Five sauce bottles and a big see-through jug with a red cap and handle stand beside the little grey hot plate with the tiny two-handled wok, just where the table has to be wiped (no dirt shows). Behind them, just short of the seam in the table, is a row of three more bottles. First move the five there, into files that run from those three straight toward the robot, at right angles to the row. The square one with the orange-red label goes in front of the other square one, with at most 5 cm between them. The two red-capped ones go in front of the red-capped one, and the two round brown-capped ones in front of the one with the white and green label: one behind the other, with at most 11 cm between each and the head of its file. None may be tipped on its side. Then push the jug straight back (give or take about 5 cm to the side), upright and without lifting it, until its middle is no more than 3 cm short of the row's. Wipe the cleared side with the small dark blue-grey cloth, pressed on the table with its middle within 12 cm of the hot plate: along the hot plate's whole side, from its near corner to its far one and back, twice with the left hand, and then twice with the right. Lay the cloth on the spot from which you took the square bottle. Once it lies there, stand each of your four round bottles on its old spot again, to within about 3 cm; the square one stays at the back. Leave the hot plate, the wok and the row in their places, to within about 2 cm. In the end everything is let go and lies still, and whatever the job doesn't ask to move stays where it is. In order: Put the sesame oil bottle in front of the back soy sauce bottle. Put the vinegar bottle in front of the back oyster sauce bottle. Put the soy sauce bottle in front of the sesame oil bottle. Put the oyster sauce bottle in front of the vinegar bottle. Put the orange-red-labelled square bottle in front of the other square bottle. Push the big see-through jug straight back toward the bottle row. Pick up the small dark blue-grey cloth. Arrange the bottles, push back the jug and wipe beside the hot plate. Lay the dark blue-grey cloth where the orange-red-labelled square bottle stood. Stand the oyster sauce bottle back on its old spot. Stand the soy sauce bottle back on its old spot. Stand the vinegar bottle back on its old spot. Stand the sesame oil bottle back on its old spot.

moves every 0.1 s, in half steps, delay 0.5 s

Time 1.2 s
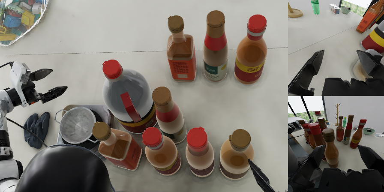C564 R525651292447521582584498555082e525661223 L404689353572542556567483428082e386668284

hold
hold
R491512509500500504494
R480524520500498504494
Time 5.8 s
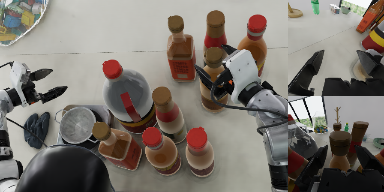C564 R503656343443514581582500557066e534662261 L404689353572542556567483428082e386668284

R513486474498494500500
R522470447498488500500
R526456427500482502500
R520442409500474502500
R509440402500470504500
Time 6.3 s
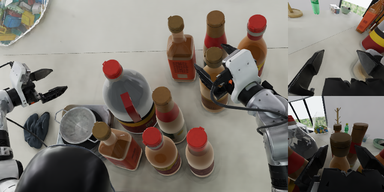C564 R503655343443513581582499557066e535662261 L404689353572542556567483428082e386668284

R494444394500466504507
R485448391502466504507
R473458386504462502506
R468470383502462500500
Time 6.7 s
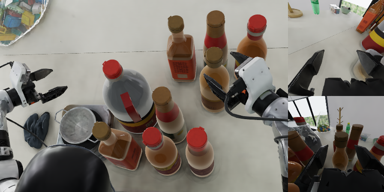C564 R507653335440516578579499561066e536658255 L404689353572542556567483428082e386668284

R468490393498466500500
R467498403498470498500
R476504432498480500500
R485506455496486500500
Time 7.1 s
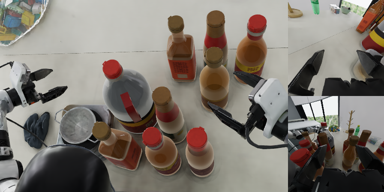C564 R507643316424515564564499576072e537654245 L404689353572542556567483428082e386668284

R494506479496494502500
R497506490494498503500
R500506496494500505500
R502504498494500505500
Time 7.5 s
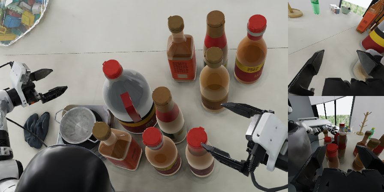C564 R502640298414515548549497587074e535656239 L404689353572542556567483428082e386668284

R502504498494500505500
R502504500494500505500
R502504500494500503500
hold
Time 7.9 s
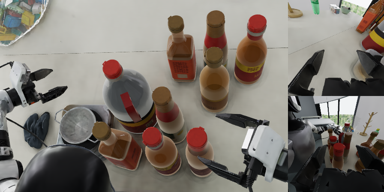C564 R500640294412516545545495589074e534658237 L404689353572542556567483428082e386668284

hold
hold
hold
R492510503
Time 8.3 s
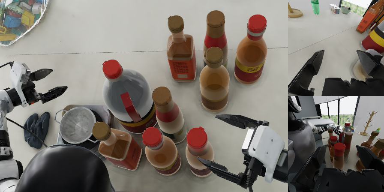C564 R500641294412516545545497589074e534658237 L404689353572542556567483428082e386668284

R485520506
R473536509
R465546514
R464552516502498496494
R464552516501498494494
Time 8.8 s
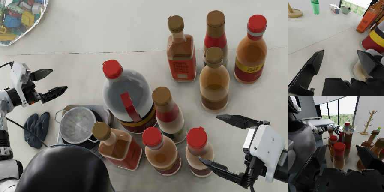C564 R500641294412516545545499589074e534658237 L404689353572542556567483428082e386668284

R473538511501500494492
R479526508502500496495
R489512505504500498460
R494506505504500498460
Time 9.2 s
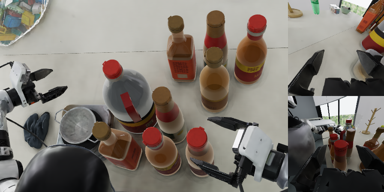C564 R496647295411515544544501590073e533661236 L404689353572542556567483428082e386668284

R498502502504502498460
R500500502502500498464
R500500500502500498464
R500500502502500498465
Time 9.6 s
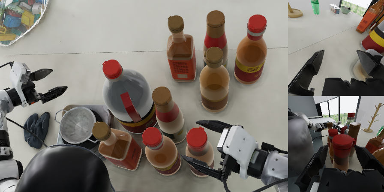C564 R491653297411517543544501590058e532664236 L404689353572542556567483428082e386668284

hold
hold
hold
hold
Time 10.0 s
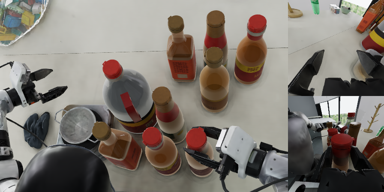C564 R491654297411516543544500590037e531664236 L404689353572542556567483428082e386668284

R500490500
R500480500
R512470513500504500490
R521462522502506504490
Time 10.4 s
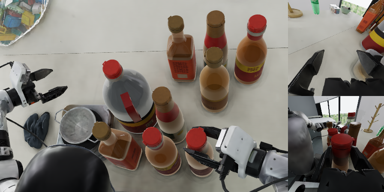C564 R491654297411517543544500590036e532664237 L404689353572542556567483428082e386668284

R543464543507514505490
R559474560509520505490
R571484574506526503490
R578488582506530501490
R578486584506532501490
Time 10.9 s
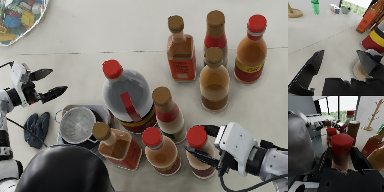C564 R491654298412521543545501590036e533663237 L404689353572542556567483428082e386668284

R578484584508534501490
R572484584508534501490
R568484587510534501490
R556484586510532501490
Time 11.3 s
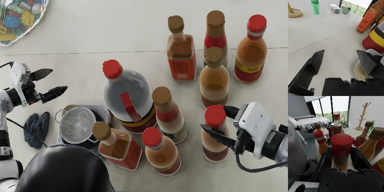C564 R502651309419520555556502583036e535659243 L404689353572542556567483428082e386668284

R546484585510530499490
R528490569508522499490
R516496554508516499490
R506496534510508499490
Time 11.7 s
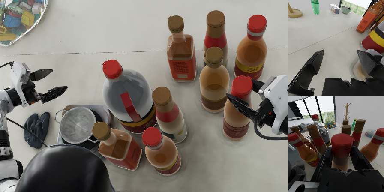C564 R515652324432521571572503569036e537657250 L404689353572542556567483428082e386668284

R504500520508506499490
R503502508
R502504504
R502506502
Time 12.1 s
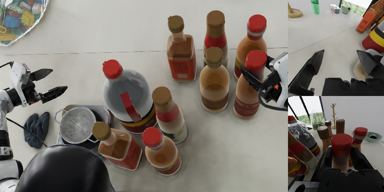C564 R523654337445521581583502556036e537656257 L404689353572542556567483428082e386668284

R502504502
R502504500498500500531
R502504500498500500531
R500502500498500500526
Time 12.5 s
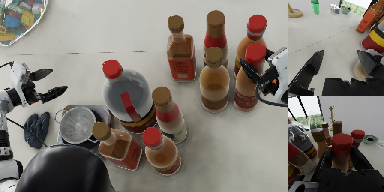C564 R523654341447517583584499554036e536658260 L404689353572542556567483428082e386668284

R498494500500500500507
R498494500
R498492500
R500492500
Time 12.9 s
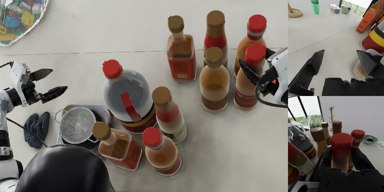C564 R523655341448518583585499553050e536658260 L404689353572542556567483428082e386668284

R500494500
R500494500
hold
hold
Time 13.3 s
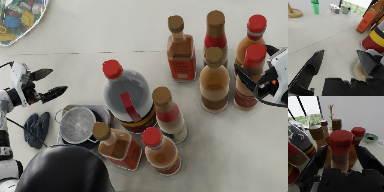C564 R523656341448519583585500553066e536658260 L404689353572542556567483428082e386668284

hold
hold
R502482500502498502500
R504464498
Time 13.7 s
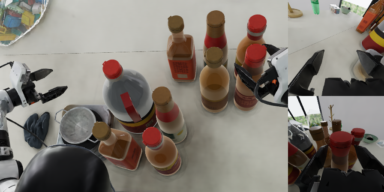C564 R523655341448519583585499553066e536658260 L404689353572542556567483428082e386668284

R499430490502490502500
R492408483500482502500
R459416462496468500505
R432452448488456501505
R404490435485448496505
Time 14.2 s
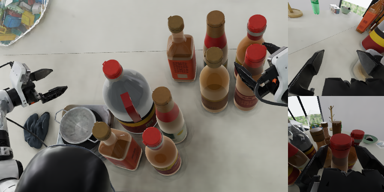C564 R523653341448518583584498554066e536657260 L404689353572542556567483428082e386668284

R394510434485446494500
R389528430487446489500
R391534432489448489500
R402534437491454489500
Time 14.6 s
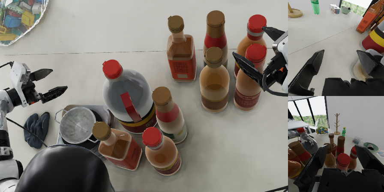C564 R519636337437516576576496564068e537649263 L404689353572542556567483428082e386668284

R413534444491460491500
R441524462493472495500
R463518476496482496500
R485512492496494500500
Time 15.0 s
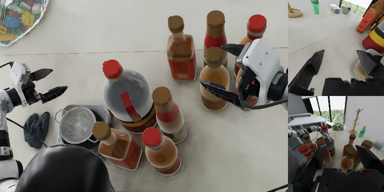C564 R501636325418524551552497585072e537646263 L404689353572542556567483428082e386668284

R494508497
R500504502
R502502504
R502504504
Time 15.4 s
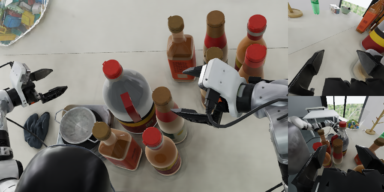C564 R487641316410530531531497595072e537647264 L404689353572542556567483428082e386668284

R502504504
R502502504
R502502504
hold
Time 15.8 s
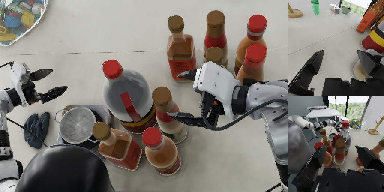C564 R485641315409531528529498596072e537647264 L404689353572542556567483428082e386668284

hold
hold
hold
R492510503
R482520504500498498500
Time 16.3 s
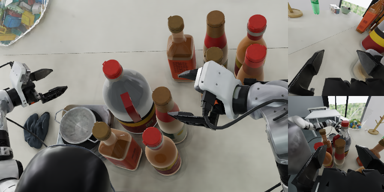C564 R486642315409530528530499596072e537648264 L404689353572542556567483428082e386668284

R469538508
R461548511
R457550509502498496496
R457552509
R469540508502500496493
R478530505502500496495
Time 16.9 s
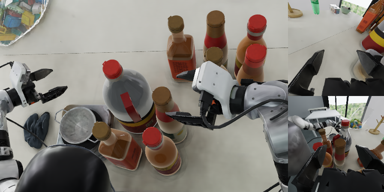C564 R485643315409530528529500596072e537649265 L404689353572542556567483428082e386668284

R490514503502500496460
R494506501502498498460
R498500500502500500460
R498498500502500500465
